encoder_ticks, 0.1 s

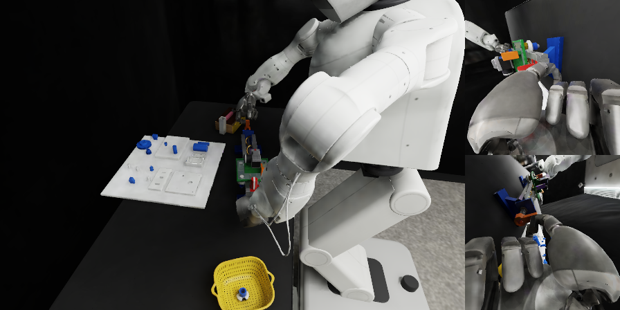R joints 75 -55 -23 56 -27 42 16, 391 -244 98, -33 94 -11, -50 -8 86, 15, tips -42 -83 195, -41 -104 195, -24 -78 97, -5 -82 91, 16 -87 80. L joints 90 -53 -57 98 -23 -21 11, 292 203 56, -20 -75 -63, 68 36 -64, 0, tips -38 90 188, -39 95 188, -25 77 99, -5 79 94, 14 83 85. Camera 247 833 733, 15 -78 -61, -98 -19 0
2904,1423,1790,2683,1737,2526,2225,15,-42,-83,195,-41,-104,195,-24,-78,97,-5,-82,91,16,-87,80,3068,1448,1404,3163,1781,1806,2173,0,-38,90,188,-39,95,188,-25,77,99,-5,79,94,14,83,85

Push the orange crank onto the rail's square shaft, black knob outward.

2901,1427,1791,2682,1741,2525,2225,0,-42,-83,195,-41,-104,195,-24,-78,97,-5,-82,92,16,-87,80,3067,1455,1409,3164,1785,1802,2167,0,-38,90,189,-39,95,188,-25,77,99,-5,79,94,14,83,84
